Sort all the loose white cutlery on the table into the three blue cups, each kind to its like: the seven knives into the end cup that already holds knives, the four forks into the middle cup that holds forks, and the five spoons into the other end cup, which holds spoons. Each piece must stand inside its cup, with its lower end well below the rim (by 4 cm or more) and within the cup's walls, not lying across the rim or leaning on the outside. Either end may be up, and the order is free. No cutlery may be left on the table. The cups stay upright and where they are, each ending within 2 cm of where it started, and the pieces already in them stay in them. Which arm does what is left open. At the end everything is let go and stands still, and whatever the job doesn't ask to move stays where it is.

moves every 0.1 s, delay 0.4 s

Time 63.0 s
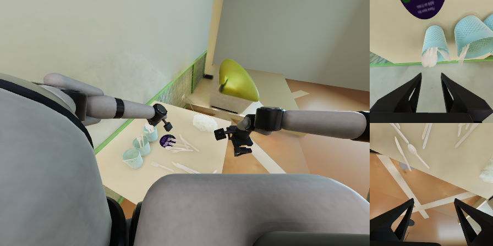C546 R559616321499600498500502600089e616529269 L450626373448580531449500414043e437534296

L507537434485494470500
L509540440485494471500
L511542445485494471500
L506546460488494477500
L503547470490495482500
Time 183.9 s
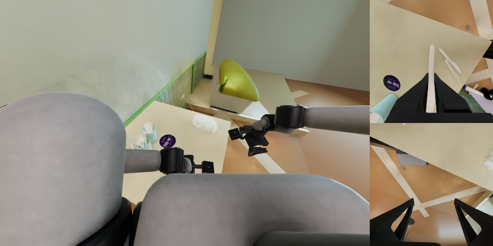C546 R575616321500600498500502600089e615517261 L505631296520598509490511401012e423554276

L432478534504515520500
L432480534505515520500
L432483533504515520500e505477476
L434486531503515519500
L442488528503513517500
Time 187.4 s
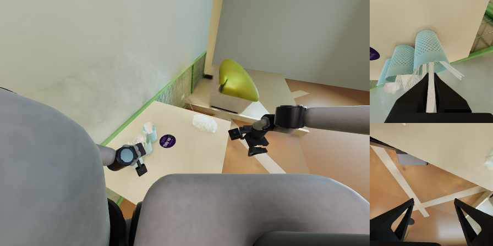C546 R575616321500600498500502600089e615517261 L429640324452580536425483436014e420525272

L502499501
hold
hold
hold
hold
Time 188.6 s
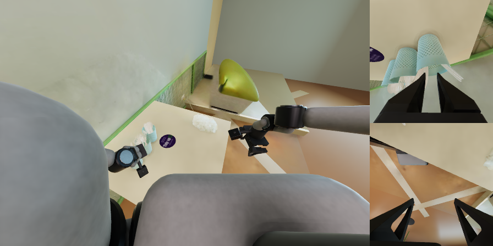C546 R575616321500600498500502600089e615517261 L432638322455582535424486436025e419524269

L538513464498478474490
L540519460497476472490
L541520460497476472495
L541519460497476471500
L541520459497476471500
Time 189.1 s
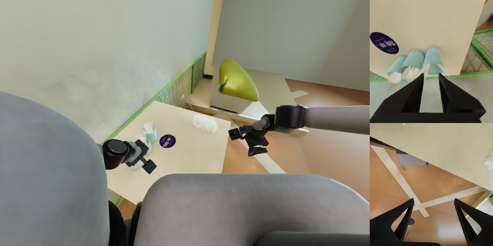C546 R575616321500600498500502600089e615517261 L444629313476594524444507418030e416517256

L541521460497476471500
L543522459496476471500
L541523461496476472500
L537526462496477473500
L539527464497478473500
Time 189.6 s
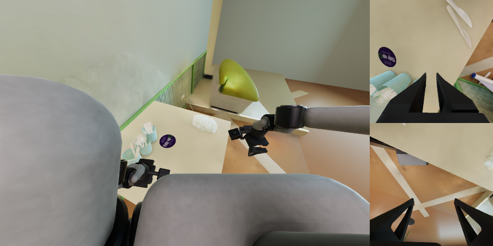C546 R575616321500600498500502600089e615517261 L464637295515597518486520403022e414522253

L529533472497482478500
L522538478497485481500
L513532489498491489500
L508525492498496496500
L505511497e501514494
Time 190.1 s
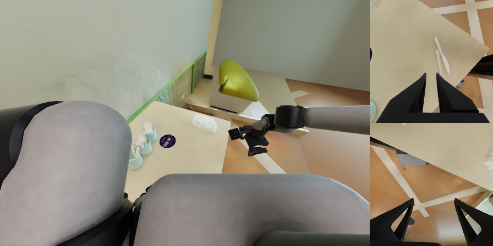C546 R575616321500600498500502600089e615517261 L486650276555578530538508408022e412541257

L501504501e499506494
L500501496
L500502492
L500502495
L500501496
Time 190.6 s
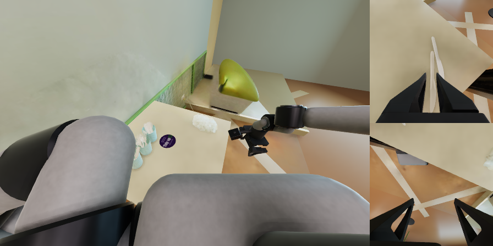C546 R575616321500600498500502600089e615517261 L490661274561570536550501413022e414558257

L500501497
L500501497
hold
hold
hold
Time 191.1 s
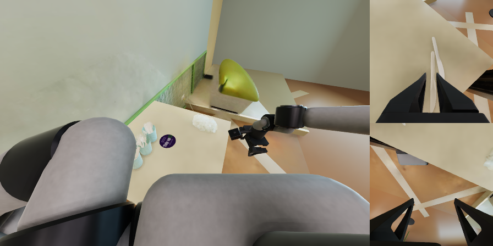C546 R575616321500600498500502600089e615517261 L490661274561570536550501413022e414558256

hold
L499511499
L499522497
L501521498
L505511502
L504506503e500509491
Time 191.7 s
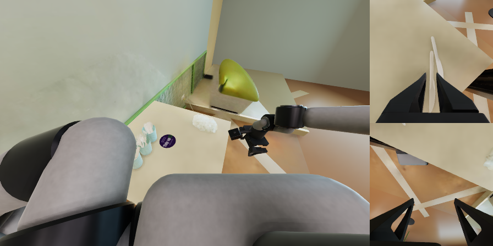C546 R575616321500600498500502600089e615517261 L490662272561571535550500413022e414559256

L502505503e499507489
L501503498500499499487
L501502497499500500487
L500502499500500500494
L499502501
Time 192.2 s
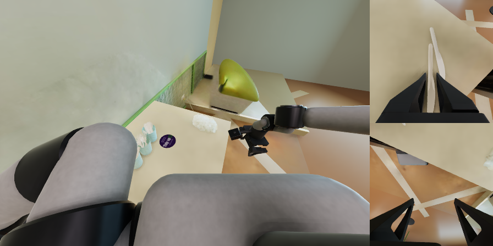C546 R575616321500600498500502600089e615517261 L489669272561571535549501413022e415565254

L499502502
L499502502
L499502501
L499502502
L499502502
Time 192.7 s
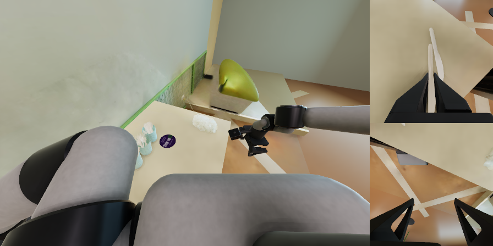C546 R575616321500600498500502600089e615517261 L490670271562570535550500413012e415565253

L499502502
L499502501
L499502501
L499502501
L498502502
L498489501497500506500
L498476501493500512500
L494457506494504518500
L488448517497509522500
L479447528501516522500
L473450532502521521500
L465452538504523523500
L465451539504523523500
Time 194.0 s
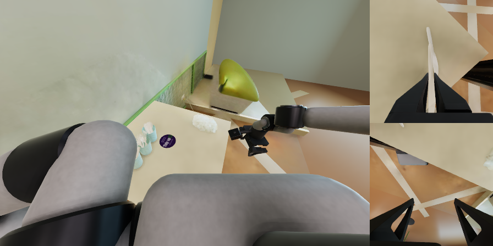C546 R575616321500600498500502600089e615517261 L490662268551582525546499411012e413557254

L466454541504523522500
L465459541504522521500
L462462546505523522500
L459463548504524523500
L457468548503525523500
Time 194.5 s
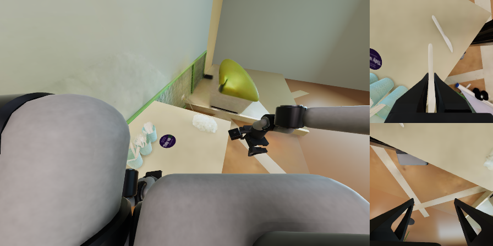C546 R575616321500600498500502600089e615517261 L476635283518598512503512401012e412528253

L455472549504525523500e509480498
L455475550504525523500e509484505
L458474554504526524500
L466478550504522520500
L471486538501518516500
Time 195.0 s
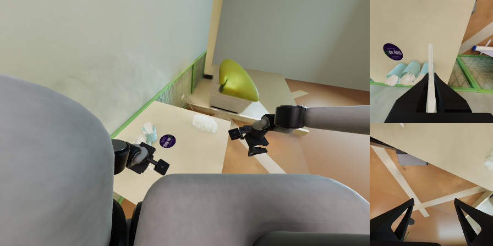C546 R575616321500600498500502600089e615517261 L455619304485598515456507410012e416514247

L481491526500512510500
L487492519501507506500
L496495511501504502500
L500497506
L503498503
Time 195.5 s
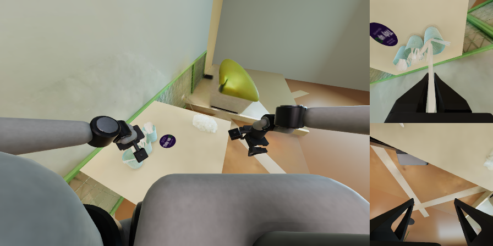C546 R575616321500600498500502600089e615517261 L435611325460587528427489432012e419509250

L503498503
L503498503
L503498503
L503498503
L502498503
L502499501
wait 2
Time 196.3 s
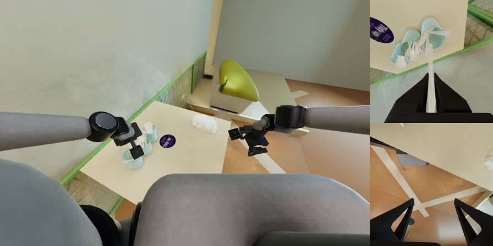C546 R575616321500600498500502600089e615517261 L432609328458585530425486435012e419509252

hold
L498513504500504504500
L495525508501507508500
L495542499500506508500
L497553488498505505500
L499547486498503502500
L499537488
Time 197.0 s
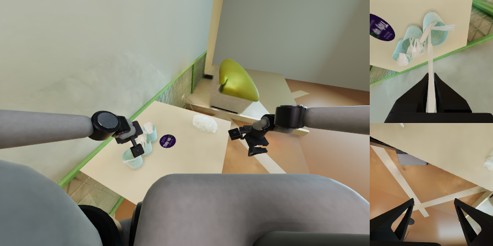C546 R575616321500600498500502600089e615517261 L433609331457584534423486437012e419509253

L499532489
L498531490
L498529488
L499526489
L500515494499500500514
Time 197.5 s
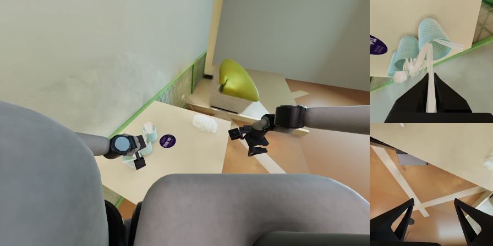C546 R575616321500600498500502600089e615517261 L431630329453580538421480442012e419519266

L500507495499500500514
L499502498500500500508
L498501498
L498501498
L498501498
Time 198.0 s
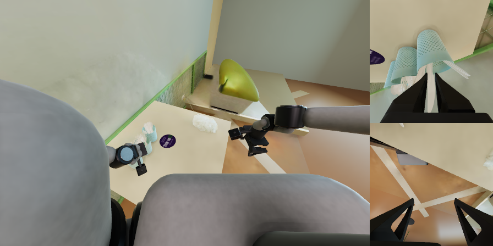C546 R575616321500600498500502600089e615517261 L430640325453580537421480443021e419526271

L498501498
L498500498
hold
hold
hold
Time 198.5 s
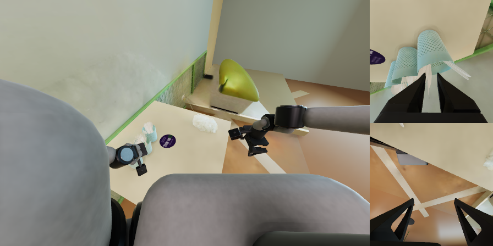C546 R575616321500600498500502600089e615517261 L431640325453580537420480443025e419526270

hold
L502488498498501500500
L504475497497502500500
L512467494493506500500
L516467492490509501500
L527481484486511501500
L534493481484513501500
L547505476480517500500
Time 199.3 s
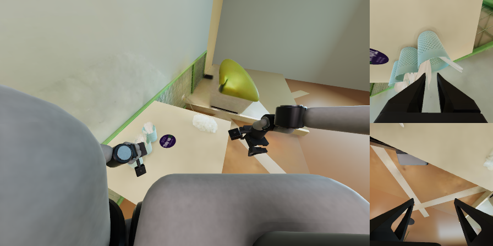C546 R575616321500600498500502600089e615517261 L432637324455581536419479446025e419523268

L556512473477520499500e507512528
L561515473476522499500e511519537
L562517469476522499500
L562519466475523499500
L560518470475523499500
